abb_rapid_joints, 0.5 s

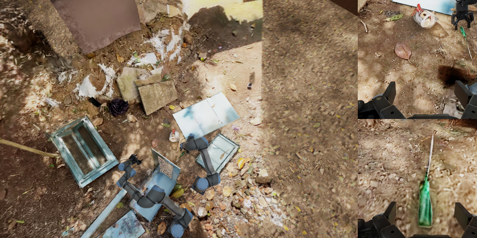R joints -128 -161 -89 -55 125 -141, 401 -539 7, -1 74 -67, 100 1 0, 86. L joints -96 -149 -52 -73 48 95, 783 -137 347, -12 -66 -74, -98 18 0, 87. Camera 129 15 2518, 22 -35 -91, -85 -53 0
T_ROB_R: MoveAbsJ [-128.4,-160.7,-89.5,-54.7,125.3,-141.1], vmax, fine, tool0;
T_ROB_R: g_MoveTo 86.4;
T_ROB_L: MoveAbsJ [-95.6,-149.1,-51.6,-73.2,48.2,95.1], vmax, fine, tool0;
T_ROB_L: g_MoveTo 86.9;

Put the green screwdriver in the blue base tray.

T_ROB_R: MoveAbsJ [-128.4,-160.8,-89.4,-54.7,125.3,-141.1], vmax, fine, tool0;
T_ROB_R: g_MoveTo 6.4;
T_ROB_L: g_MoveTo 87.6;
